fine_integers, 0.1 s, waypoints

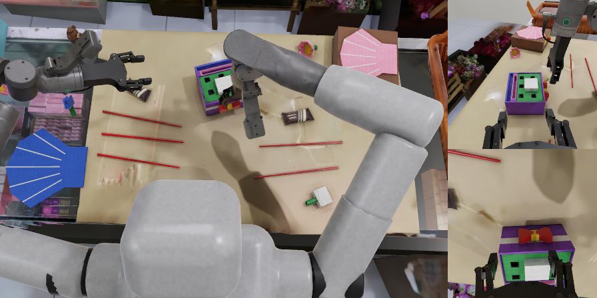R 437 -72 117, 11 3 -99, -28 96 0, 71. L 452 160 235, 32 -88 -35, -94 -35 2, 56. Camera 2 -45 1040, 31 1 -95, 2 -100 -1
43652,-7200,11673,-4270,29966,207,7091,45191,15953,23539,17746,-12178,12100,5579

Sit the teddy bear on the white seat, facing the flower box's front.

43395,-8752,14692,-4220,29328,219,7234,45184,16043,23496,17765,-12222,12097,5622
